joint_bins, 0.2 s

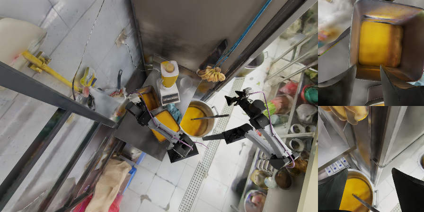R joints 8 34 29 -10 1 0, 273 -194 213, 96 12 -25, 12 -99 0, 83. L joints 36 99 85 -35 23 16, 393 443 183, 72 3 -69, 14 -98 10, 44. Camera 98 386 1156, 25 -7 -96, -30 -95 -1

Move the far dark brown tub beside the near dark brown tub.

128 128 128 128 128 128 246 132 136 136 130 135 130 130
